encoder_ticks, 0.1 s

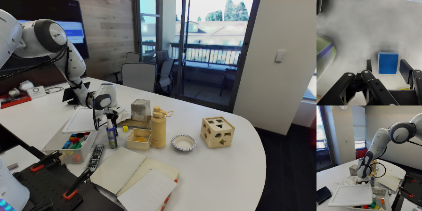R joints 28 58 -12 -101 23 157 41, 592 147 25, -1 -1 -100, 69 73 -1, 49. Camera -8 -532 643, 78 45 -44, 49 -87 -1
2361,2710,1908,893,2313,3838,2517,49

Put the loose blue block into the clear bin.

2353,2726,1919,907,2318,3848,2513,49
